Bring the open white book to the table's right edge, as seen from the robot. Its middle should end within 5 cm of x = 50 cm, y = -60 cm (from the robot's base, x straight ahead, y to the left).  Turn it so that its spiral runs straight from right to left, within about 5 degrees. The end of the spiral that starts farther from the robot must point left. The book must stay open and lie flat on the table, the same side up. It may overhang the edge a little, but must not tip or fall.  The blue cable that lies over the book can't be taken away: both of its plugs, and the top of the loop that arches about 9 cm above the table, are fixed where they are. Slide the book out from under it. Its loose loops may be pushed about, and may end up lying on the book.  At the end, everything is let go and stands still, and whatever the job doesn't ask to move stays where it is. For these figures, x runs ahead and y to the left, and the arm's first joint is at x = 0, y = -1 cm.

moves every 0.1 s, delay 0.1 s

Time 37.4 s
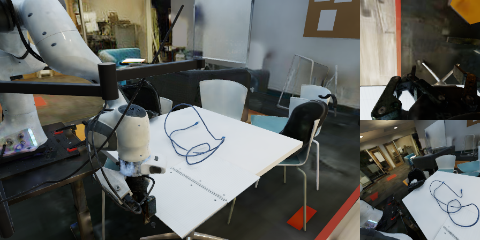C521 R468637395497600501431497572079e397487428

R507496494498502497500
R507495495498501497500
R506496496498501497500
R505496497
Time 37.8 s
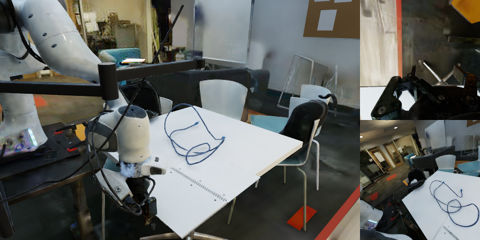C521 R469637394499600500432499573079e397488428

R502497499
R500497500
R499497500
R498497500
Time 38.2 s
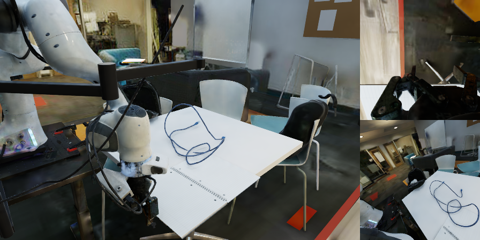C521 R471637394500600499432501573079e398488429

R498497500
R498497500
R497498501
R497499502
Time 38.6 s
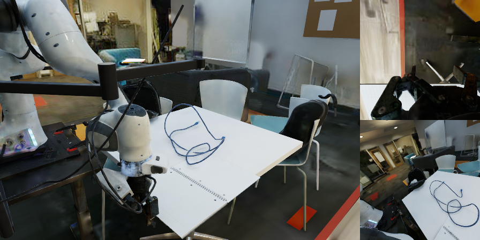C521 R471636394500600499432501573079e398487429

R497500502
R497500502
R498500501
hold
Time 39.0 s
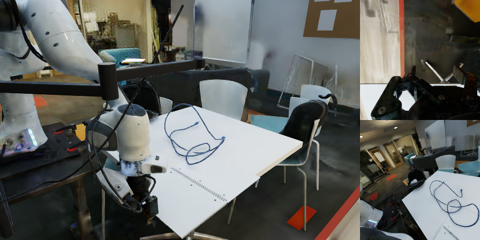C521 R470636394500600499432501573079e398487429

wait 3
R504500503
R507500506
R511500510
R514500513
R517500516500502500500
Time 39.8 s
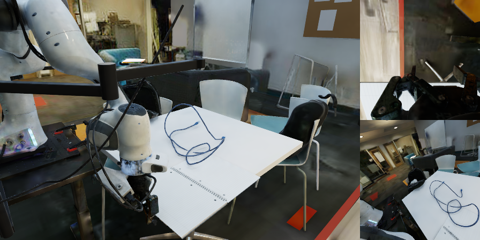C521 R471636395500600499431501572079e398487430

R519500518500503501500
R522500519500504501500
R524501521500505501500
R524502521500505501500
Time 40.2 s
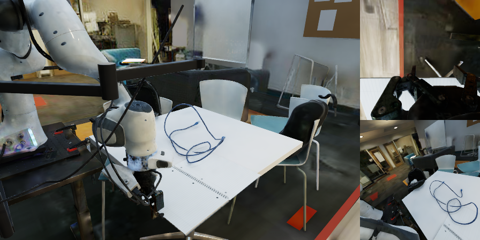C521 R475636400501600499431501572079e400487432

R522503520500505501500
R520504516500505501500
R515505510500504501500
R513505508500504501500
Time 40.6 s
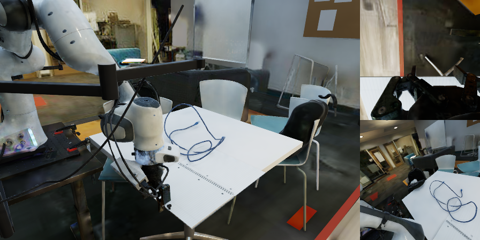C521 R479635406501600499432501574079e402487435

R513506506500504501500
R513506507500504502500
R514506509500504502500
R515507509500504501500
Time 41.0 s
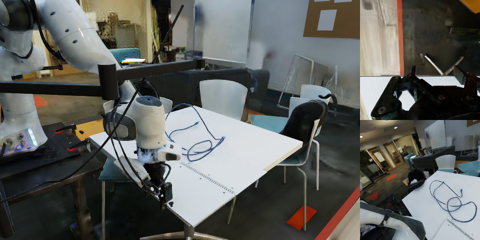C521 R480634407501600500433501574079e402487436

R515508509500504501500
R513508506500503501500
R511508503500503501500
R509508502500503501500
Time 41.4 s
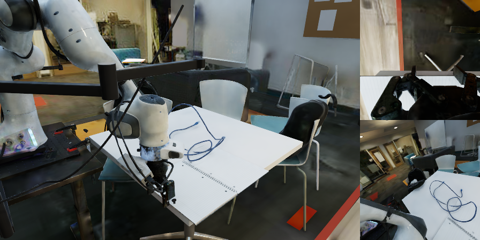C521 R482634410501600500433501575079e403487437

R508509501500503501500
R508509501500503501500
R508508501
R507506501
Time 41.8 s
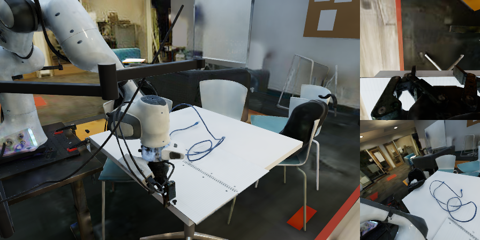C521 R483635410500600500435500576079e404488437

R504503500
R503501500
R503499501
R502498501
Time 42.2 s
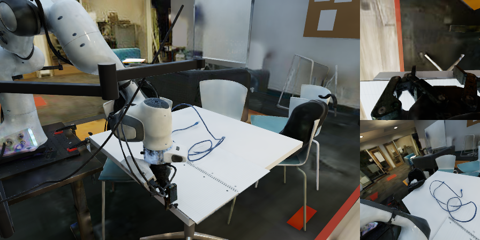C521 R484637410499600500435500576079e405490436

R502498501
R502498501
R502498501
R494489494
R486480488
R483466485
R480454485
R477446489
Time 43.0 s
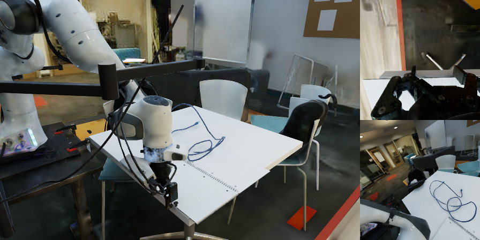C521 R485632406501600498436502577079e403487437

R476442496
R477456501502498502500
R478472504502498502500
R479487504502497502500
